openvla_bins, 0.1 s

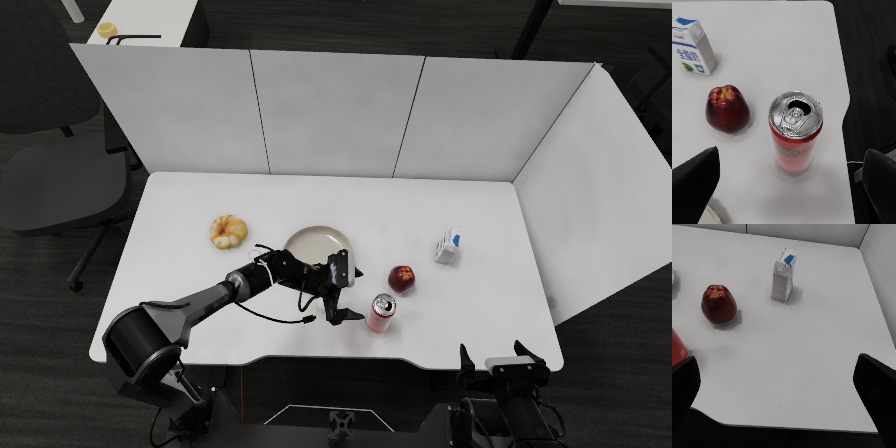R 304 247 749, -1 -48 88, 100 -6 -2, 100. L 47 156 845, 75 35 57, -1 86 -51, 91. Camera 994, 2 -52 -85

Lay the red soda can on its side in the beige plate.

128 128 128 128 128 128 255 130 129 129 128 128 129 229
